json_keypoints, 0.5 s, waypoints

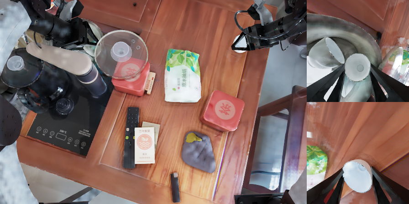R 495 -279 30, 12 48 -87, 30 -85 -43, 59. L 498 206 55, 11 -48 -87, -5 -88 48, 54. Camera 163 30 626, 25 -3 -97, -4 -100 2
{"right": {"points": [480.5, -336.3, 134.5, 482.7, -244.9, 47.2, 506.9, -312.4, 13.2]}, "left": {"points": [485.0, 263.6, 159.9, 496.3, 173.9, 72.9, 500.2, 238.4, 37.9]}}

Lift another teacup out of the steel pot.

{"right": {"points": [474.5, -345.6, 169.7, 476.3, -251.8, 83.4, 502.5, -325.1, 47.1]}, "left": {"points": [488.4, 266.6, 222.2, 502.3, 185.0, 128.9, 515.0, 246.6, 102.0]}}
